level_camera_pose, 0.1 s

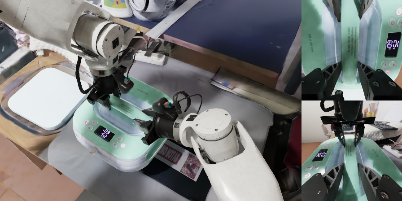R -29 559 356, -70 49 52, 60 1 80, 34. L -119 564 417, -1 100 -2, -54 -2 -84, 34. Camera 712, 0 80 60, 100 0 0
R493640339430549552560501580034 L470641354499600498446498416034

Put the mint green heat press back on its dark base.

R484637344429547552559500580000 L461640359499600500448499415000
